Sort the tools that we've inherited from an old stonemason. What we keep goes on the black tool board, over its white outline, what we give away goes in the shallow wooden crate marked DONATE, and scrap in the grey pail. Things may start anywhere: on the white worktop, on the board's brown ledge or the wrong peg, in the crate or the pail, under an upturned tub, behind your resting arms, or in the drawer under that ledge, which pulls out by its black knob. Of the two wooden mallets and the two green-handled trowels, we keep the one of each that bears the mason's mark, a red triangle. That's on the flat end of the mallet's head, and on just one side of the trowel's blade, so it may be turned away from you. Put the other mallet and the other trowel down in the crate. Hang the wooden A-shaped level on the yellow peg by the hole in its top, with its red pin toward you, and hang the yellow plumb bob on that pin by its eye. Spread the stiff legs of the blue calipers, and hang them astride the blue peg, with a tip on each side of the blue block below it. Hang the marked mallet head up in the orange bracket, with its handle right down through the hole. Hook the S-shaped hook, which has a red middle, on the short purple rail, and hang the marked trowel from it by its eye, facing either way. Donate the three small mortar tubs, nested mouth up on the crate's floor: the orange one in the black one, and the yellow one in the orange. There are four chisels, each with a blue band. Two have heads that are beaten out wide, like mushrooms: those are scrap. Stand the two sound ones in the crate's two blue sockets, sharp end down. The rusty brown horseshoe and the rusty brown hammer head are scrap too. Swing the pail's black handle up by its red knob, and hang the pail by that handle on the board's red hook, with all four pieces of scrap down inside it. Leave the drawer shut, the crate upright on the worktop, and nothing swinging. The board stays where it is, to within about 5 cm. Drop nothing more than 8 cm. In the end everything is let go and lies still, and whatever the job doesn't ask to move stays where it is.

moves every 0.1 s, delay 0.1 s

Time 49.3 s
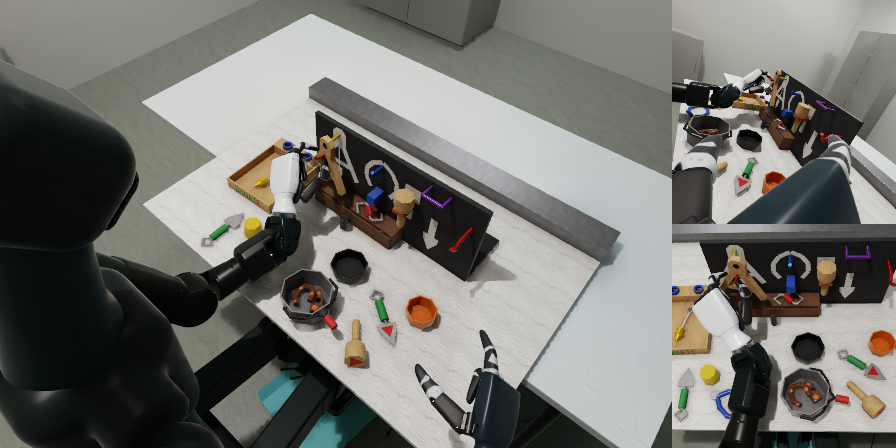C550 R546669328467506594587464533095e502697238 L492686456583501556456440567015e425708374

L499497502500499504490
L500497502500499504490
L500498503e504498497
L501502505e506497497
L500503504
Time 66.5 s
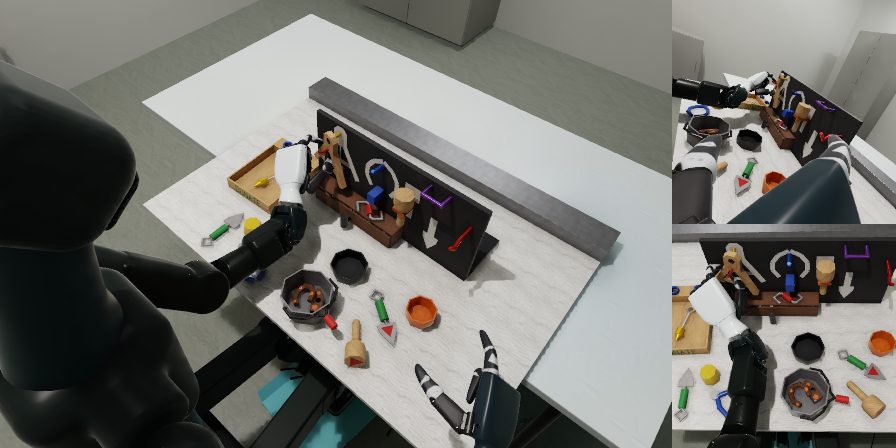C550 R546669328467506594587464533095e502697238 L494689465577513562460433563015e432701377

hold
L502500502
L504500505
L503499504
L502499503
L501499502
L501499502
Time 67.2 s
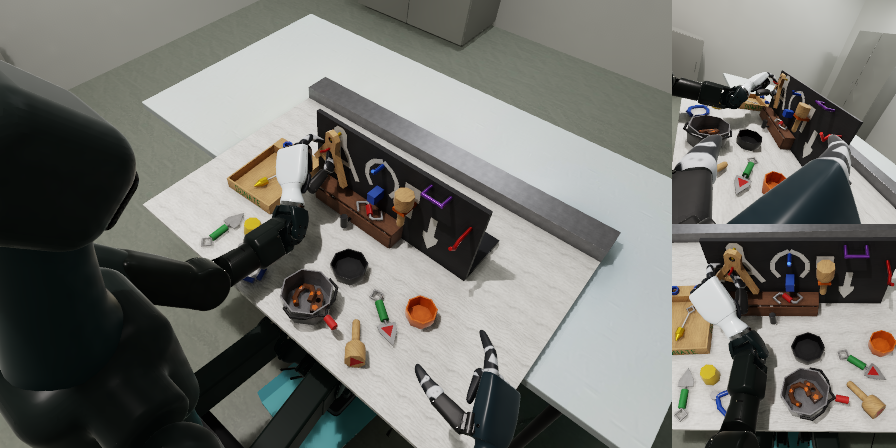C550 R546669328467506594587464533095e502697238 L494689466577512562460433563015e432700379

L501499502
L501499502
L501499502
L501499502
L501499502
L501499502
L501499502
L501499502
L501499502
L501499502
L502499504
L503498506
L503498506
L502498505
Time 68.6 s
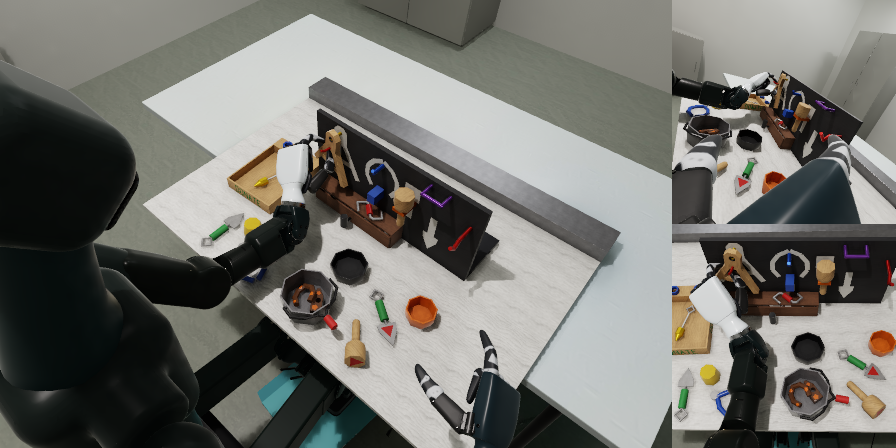C550 R546669328467506594587464533095e502697238 L495689467577512563459433562015e433700379

L502499504
L502499503
L502498503
L502498503
L502499503
L502499503
L502499503
L502498503
L501499503
L501499503
L502499503
L501500501499500501490
L499499499500499500490
L500500499
L501500500500498500490
hold
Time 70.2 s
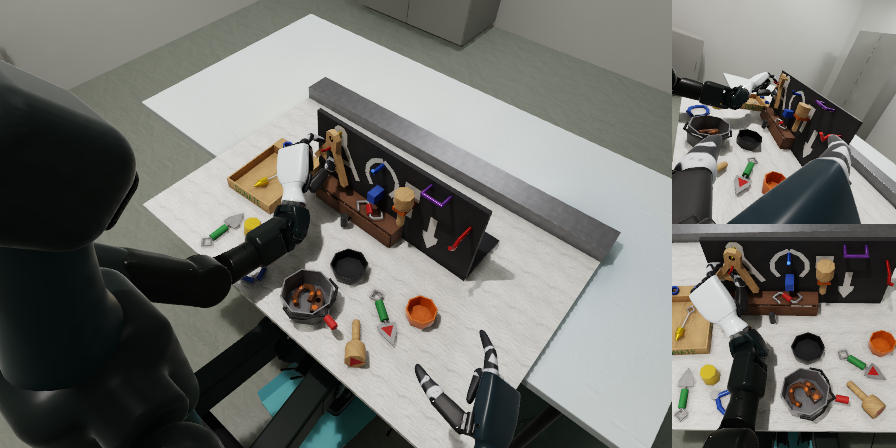C550 R546669328467506594587464533095e502697238 L495689467577512563459433562015e433699380

L502500501499498501490
hold
L502499500499498500490
Le507494497
L502499501
